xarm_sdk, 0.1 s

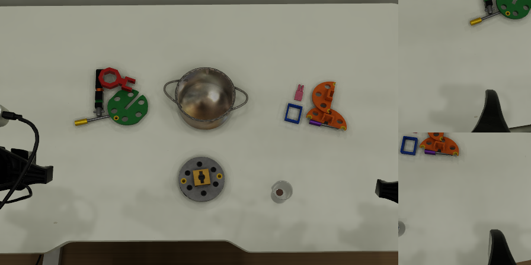R 184 -325 262, 53 -9 -84, -11 -99 4, 41. L 200 273 273, 49 -9 -87, -12 -99 3, 40. Camera 6 -3 885, 37 1 -93, 3 -100 0
right.set_servo_cartesian([184.3, -325.0, 261.6, 177.5, -32.6, -5.2])
right.set_gripper_position(347)
left.set_servo_cartesian([200.3, 272.5, 273.3, 177.9, -29.9, -5.7])
left.set_gripper_position(343)

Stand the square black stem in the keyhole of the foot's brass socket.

right.set_servo_cartesian([248.1, -339.3, 212.9, 172.5, -29.7, -1.5])
right.set_gripper_position(342)
left.set_servo_cartesian([271.0, 257.6, 236.2, 182.2, -27.2, -6.7])
left.set_gripper_position(338)
